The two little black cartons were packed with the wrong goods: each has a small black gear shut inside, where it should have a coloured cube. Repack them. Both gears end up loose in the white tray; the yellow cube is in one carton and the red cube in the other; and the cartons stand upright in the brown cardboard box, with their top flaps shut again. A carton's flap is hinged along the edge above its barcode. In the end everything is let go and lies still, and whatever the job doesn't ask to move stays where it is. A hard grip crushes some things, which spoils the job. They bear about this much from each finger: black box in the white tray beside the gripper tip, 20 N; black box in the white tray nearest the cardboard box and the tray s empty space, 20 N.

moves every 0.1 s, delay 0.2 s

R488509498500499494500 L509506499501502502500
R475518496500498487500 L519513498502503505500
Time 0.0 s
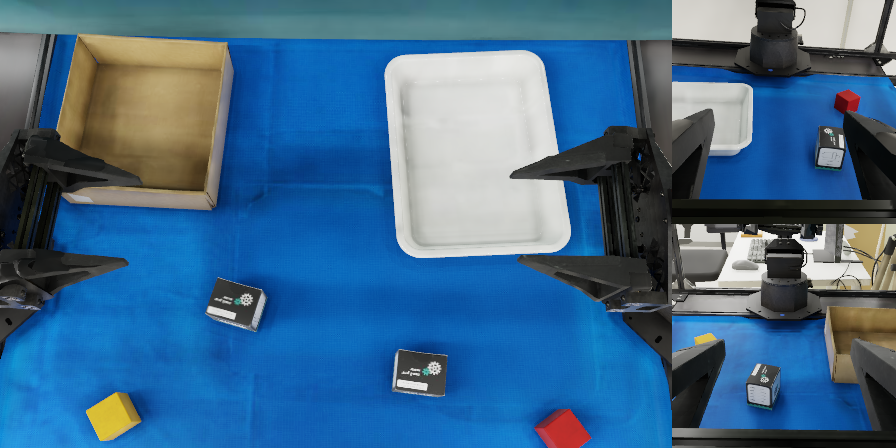C573 R538623291400501502502500600069 L455625289600502495495492400070

R473516496500498487500 L521512499503503505500
R471514495499497488500 L517514498504504503500
R468514493499497488500 L514518497503504502500
R465516493500497487500 L513525498503504503500
R476508494500498492500 L507519498502503503500
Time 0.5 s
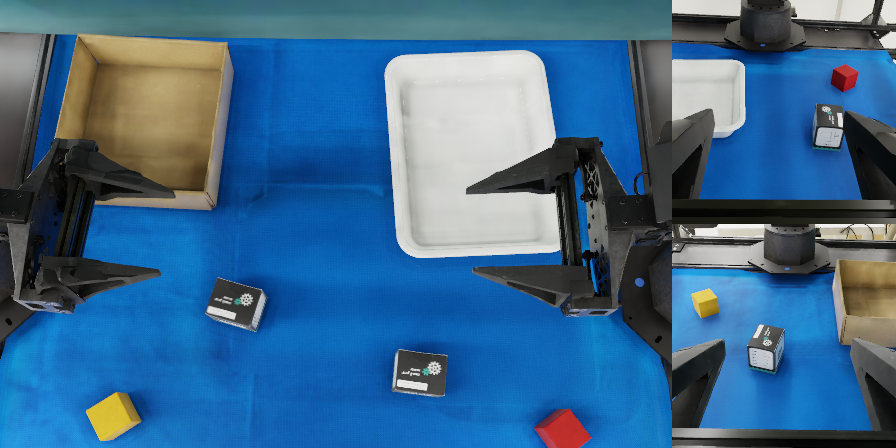C573 R527633291402522500500500600069 L462633288599510490491494401070

R475508494499498492500 L504522499502503503500
R471511493499499490500 L502528499501503504500
R467514492499499488500 L502534499501503504500
R466516492499500487500 L500536499502504505500
R465515492499501487500 L499537498502504505500
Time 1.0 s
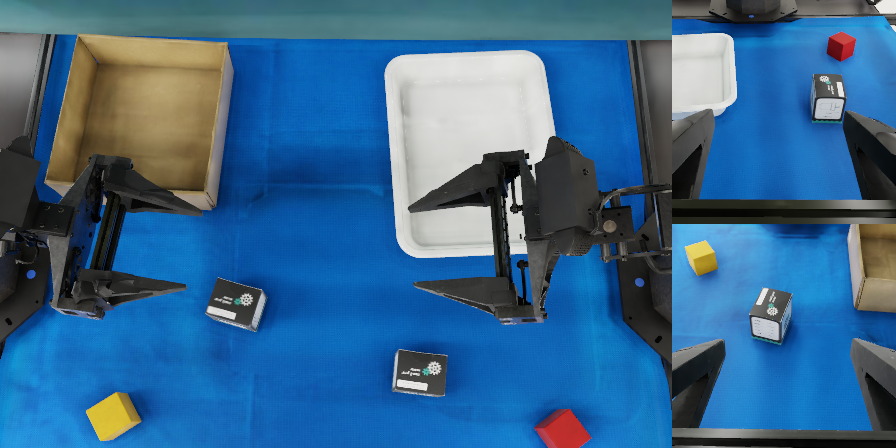C573 R516642289408538499499500600069 L464644288598516486487496401070

R466513493499502488500 L498534500502503505500
R466512493499503488500 L496535499502504505500
R465513493500503487500 L495536499502504505500
R467512493501503488500 L494535499502504504500
R467511494501505489500 L494531499501503504500
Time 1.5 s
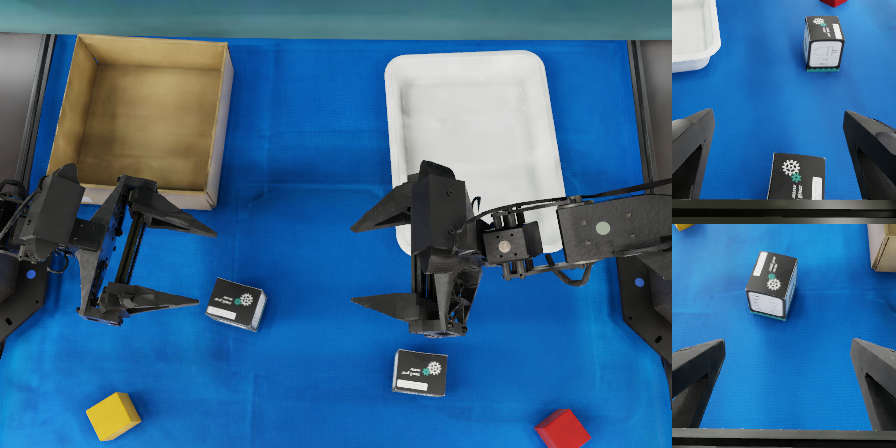C573 R501654288421561502503501600069 L464662287594526480481497402070

R465511493502506490500 L492529499501503504500
R466510493503506490500 L492526499501503503500
R466510493504506491500 L493520500501502502500
R465509494505507491500 L494515500501501502500
R466508494505507492500 L494512500
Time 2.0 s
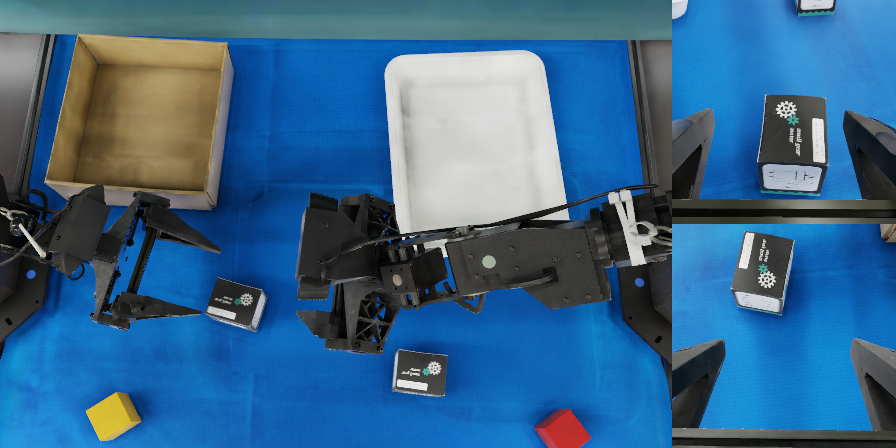C573 R488664287434575510511496599069 L462675286592532477476498403070

R475500495504505496500 L495507500
R479497496504504499500 L496503501500501500500
R479495497504504501500 L496501501
R480494496504503501500 L496502501
R483492496504503502500 L497501500
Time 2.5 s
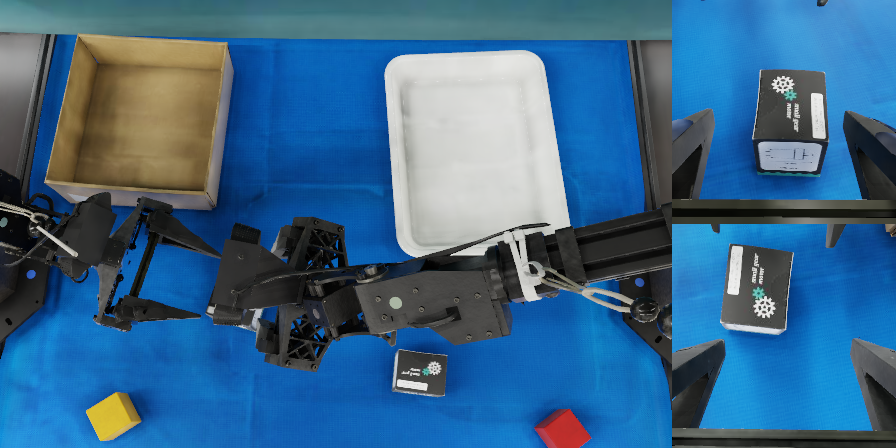C573 R478673286446582521519487597069 L461679286591534475475498403070

R485490496503502502500 L497500500
R487489496503502502500 L497500500
R488487496502502503500 L497500501
R489486496502501503500 L497500501
R489486496502501503500 L497500500501500500500
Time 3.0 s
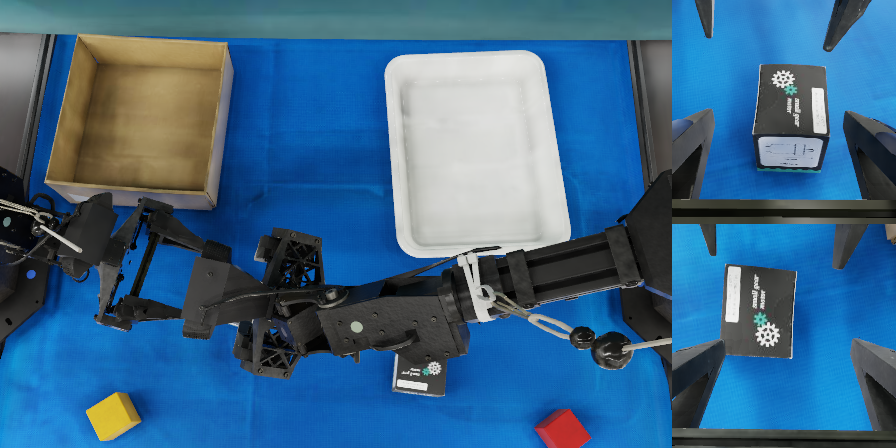C573 R473678286451582528523481595069 L461680286590534475474497403070

R489486496502501503500 L497499501
R491484496501501504500 L497499500
R493482496500501504500 L497499500
R494480496499500504500 L497499500
R495481496499500504500 L497499500
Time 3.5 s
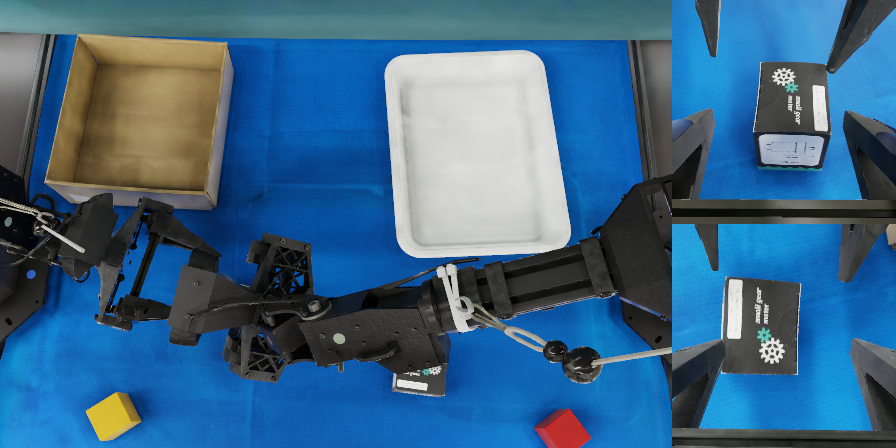C573 R471680286453582532524478594069 L461680286590535475474498403070

R495479496500500505500 L498498500
R495480496500500505500 L499497500
R496482496499500504500 L499498500
R497483497499500503500 L500499501
R498486499
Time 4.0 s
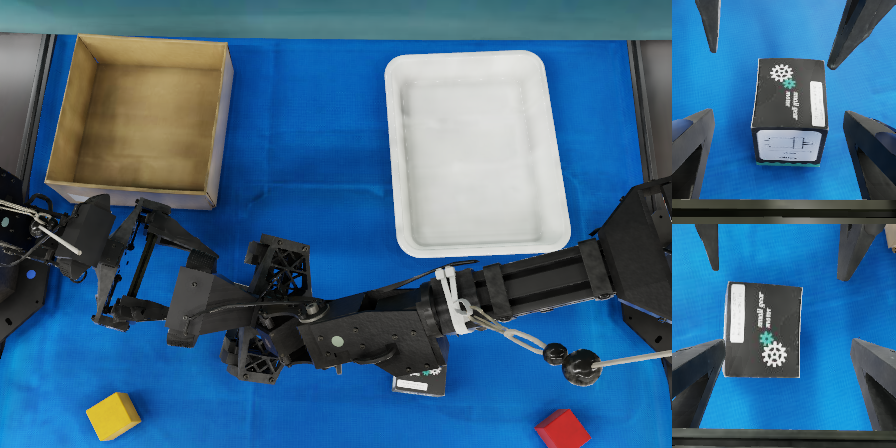C573 R470679286452582532525478594069 L460680286590535475474498403070

R499491499
R499495499
hold
hold
hold
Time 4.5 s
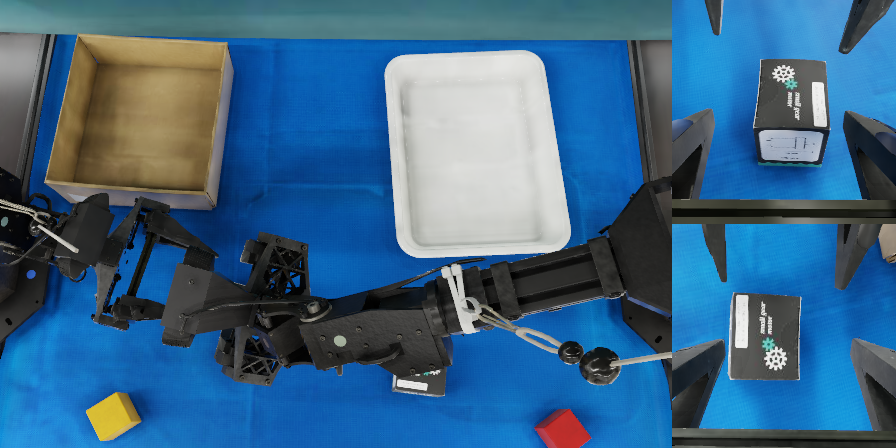C573 R469675285450581531526479594069 L460680286590535475474498403070

hold
R500501500 L507511495
R500505499 L514521489500502501500
R500506498 L518527487500504500500
R500508498500501500500 L519528489500504499500
R500510498 L517522494
R500513498 L514517495
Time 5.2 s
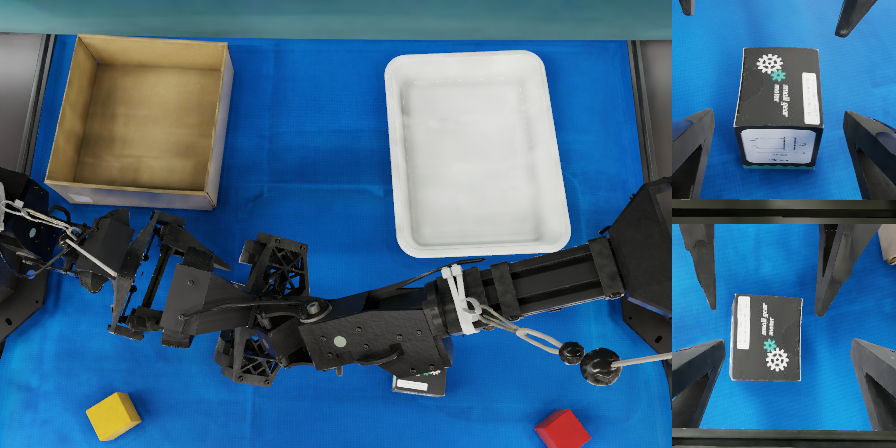C573 R469675285449580531526479594069 L463687284589536473472498404070

R500514498 L510511495
R500516499501501499500 L507509496
R501519498 L505505497501501499495
R501520498 L503502497501501499495
R501533498501501497500 L502501498501501500492
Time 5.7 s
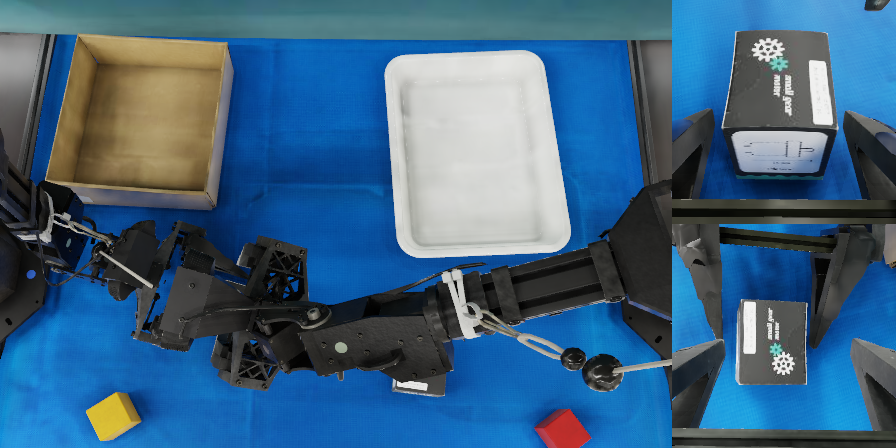C573 R468675284448579532527480594069 L468694283589536473472498404069

R502544498500501497500 L503500498500501499492
R503549499500501497500 L503500498500501499492
R504546499501500497500 L502500498500501499492
R505535499501500496500 L501500498500501500492
R505526498501499496500 L501500498500500500492
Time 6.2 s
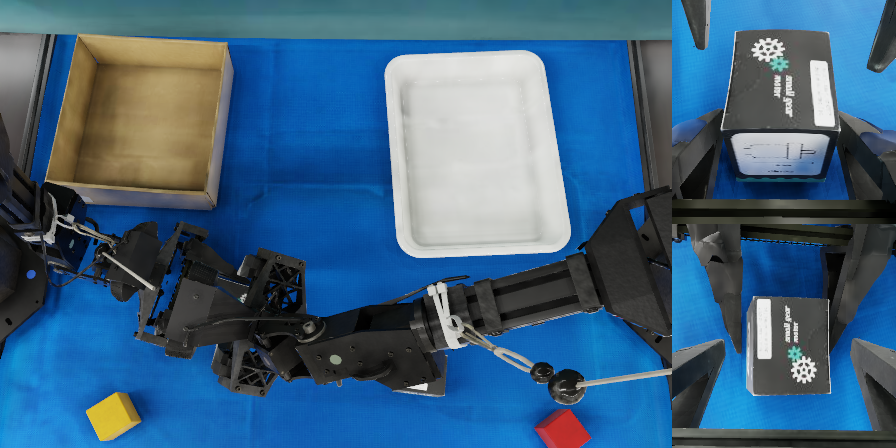C573 R467683283447579532529481594069 L468694283590535473472498404057

R504519496501500497500 L501500499500500500492
R503517494501500497500 L501500499500500500492
R503515495501500497500 L500500501500500500493
R502513496 L500500501500500500495
R502510498 L500500501500500500495
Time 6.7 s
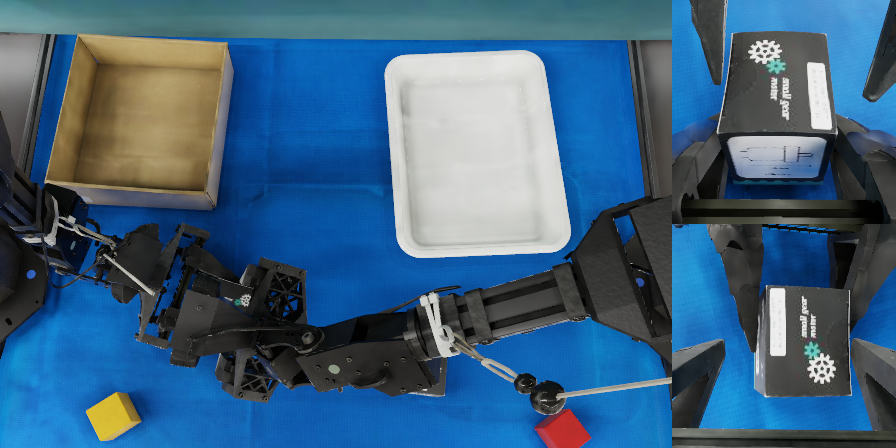C573 R467687281448579532528480594069 L468694282589535472471498404047

R503509498 L500500501500500500506
R503506498
R502503497
R501499496
R500496495
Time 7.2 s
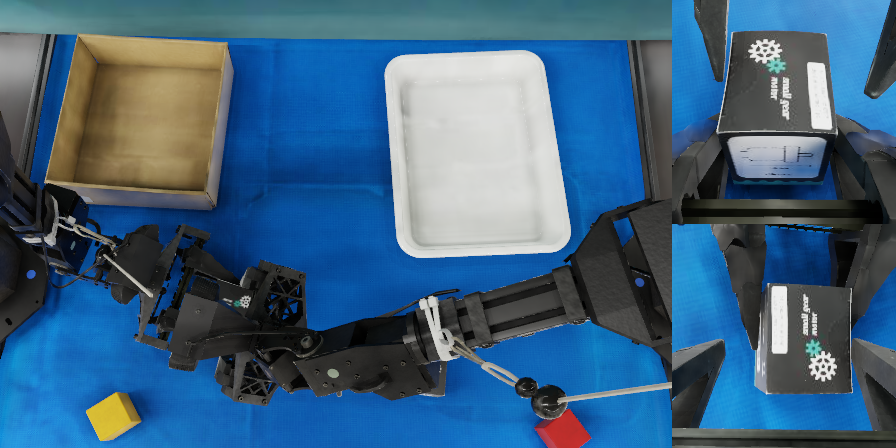C573 R468687281449579533528479594069 L468694282589535472470498405047

R499494491
R499491489
R497489484
R496488480
R495489472
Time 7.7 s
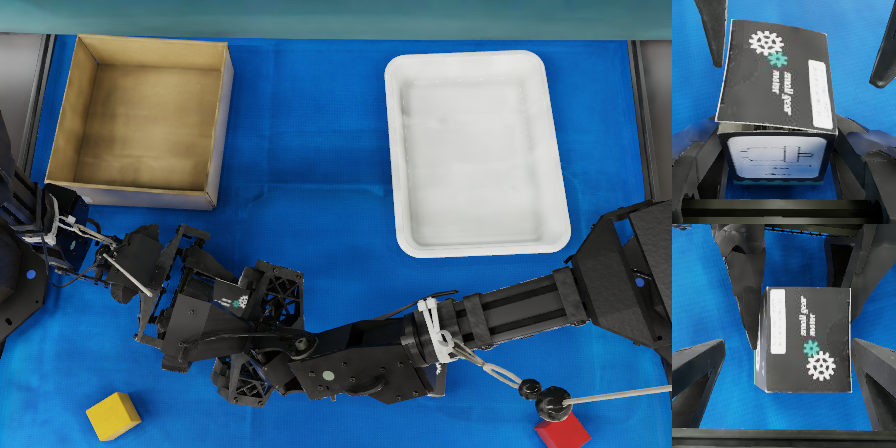C573 R467684280451580534529478593070 L468694281589535471470498405047

R494491465
R494498459
R494506461500498498500
R496511479 L499500497
R501512491501501497500 L499500497
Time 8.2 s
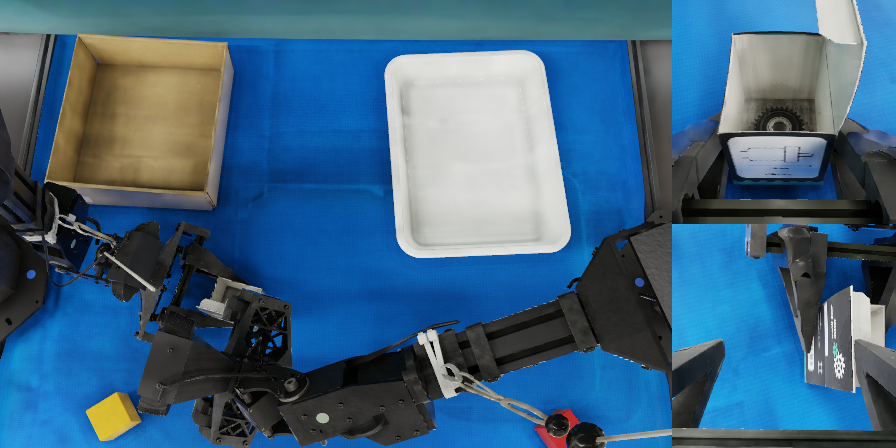C573 R464676269448579532528480594070 L468694283590535473471498404047

R504511495 L499500497
R510511496 L499500498
R513509495 L499500498
R515507497
R512501498
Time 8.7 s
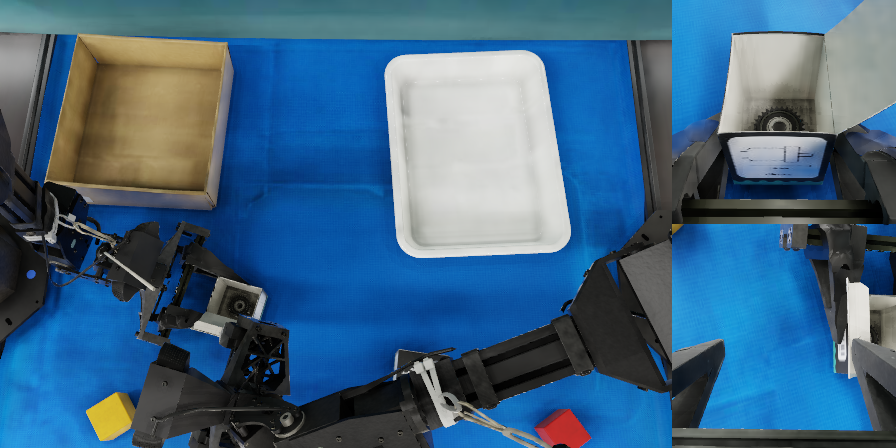C573 R465677264449580533528480594070 L468694283590535473471498404047

R510499500
R510499500
R511500499
R511500500
R508501500
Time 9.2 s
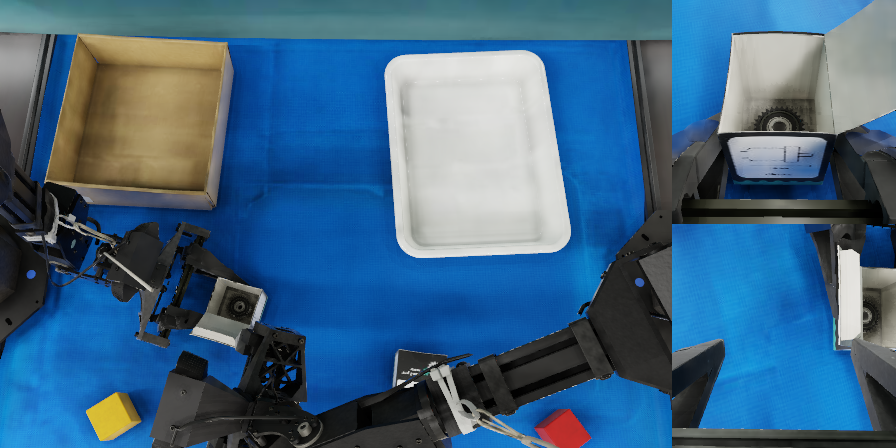C573 R469677262450580533528479594070 L468694282590535472471498404047

R505503500
R503503501
R502503502
R502503502
R502503502
R502503502
R502503501
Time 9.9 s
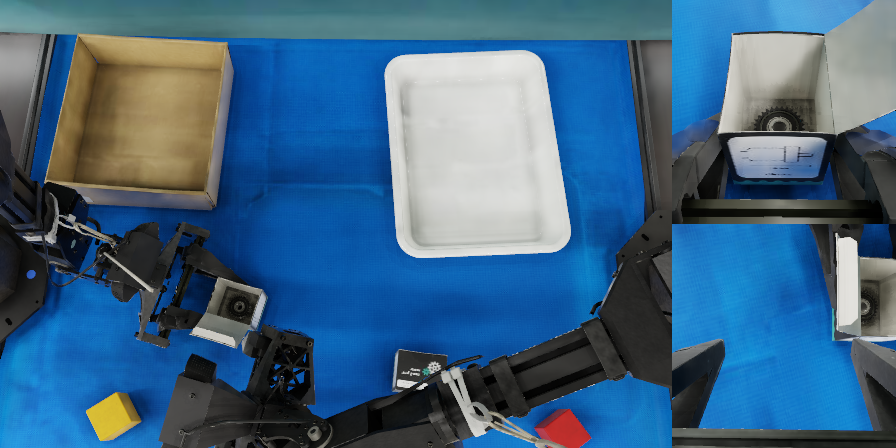C573 R471676262450580533528479594070 L468694282590535472471498404047

hold
hold
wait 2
R514497495499496499495 L505488501500498500500
R528494491498492498495 L509477503500496500500
R535493487497490498493 L512468504500495499500
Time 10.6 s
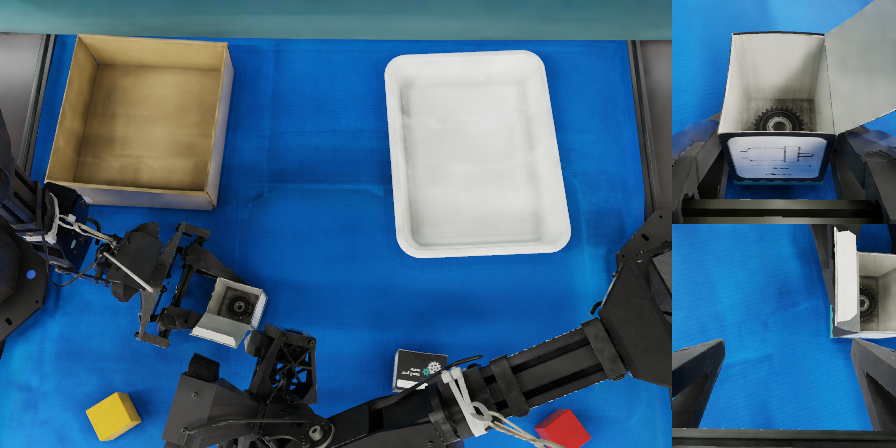C573 R472677262450580533527479594068 L469694282589536473471498404047

R539496486498489498495 L519468508497493500500
R540498489498489497500 L526471511493490501500
R541500490498489496500 L533471514491489501500
R541501492498490496500 L538472515491489500500
R542502493498490497500 L541474516491489500500
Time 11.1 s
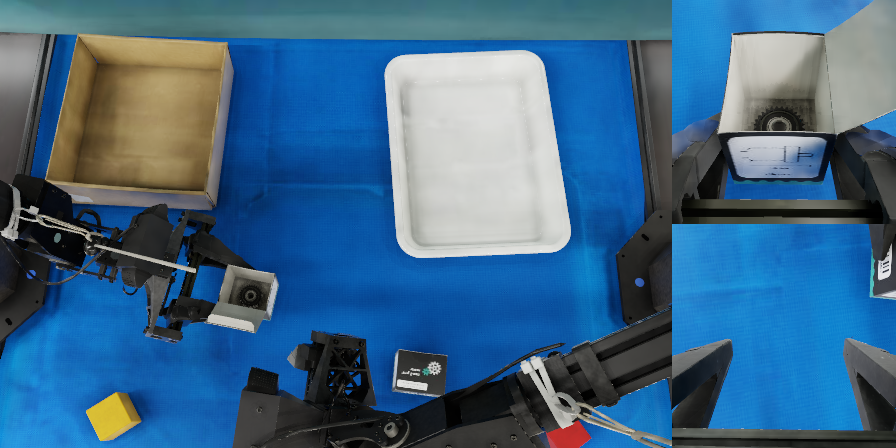C573 R487674258448582523513481597061 L475683285591537479481491402047

R543504492498490496500 L542475517491489500500
R528505494499493497500 L530480512494492498500
R528506495499493497500 L531481512495492498500
R533507496499492496500 L537481514493491499500
R539505494498490496500 L543481517491490499500
